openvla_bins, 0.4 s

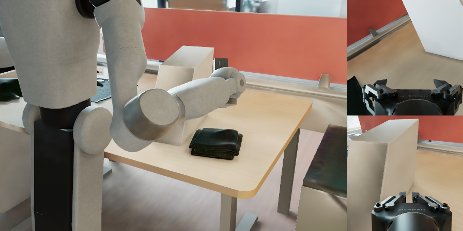R 126 -62 1280, -4 8 100, 100 4 4, 13. L -301 -153 1506, 75 30 59, 32 61 -72, 102. Camera 594, -1 -93 -38

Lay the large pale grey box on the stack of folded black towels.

130 121 152 138 109 125 0 175 134 125 145 154 147 255
